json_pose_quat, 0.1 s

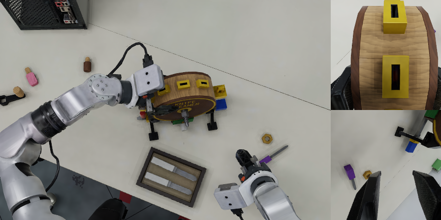R 303 -146 127, 53 35 -77, 43 67 60, 35. L 374 56 165, 45 -74 -51, -85 -52 1, 62. Camera 105 -38 942, 28 11 -95, 37 -93 0
{"right": {"position": [0.303, -0.146, 0.127], "rotation": [0.205, 0.305, 0.890, 0.268], "gripper": 0.035}, "left": {"position": [0.374, 0.056, 0.165], "rotation": [0.245, 0.759, -0.422, 0.431], "gripper": 0.062}}

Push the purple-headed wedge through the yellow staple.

{"right": {"position": [0.310, -0.168, 0.108], "rotation": [0.225, 0.313, 0.914, 0.123], "gripper": 0.036}, "left": {"rotation": [0.246, 0.759, -0.421, 0.431], "gripper": 0.022}}
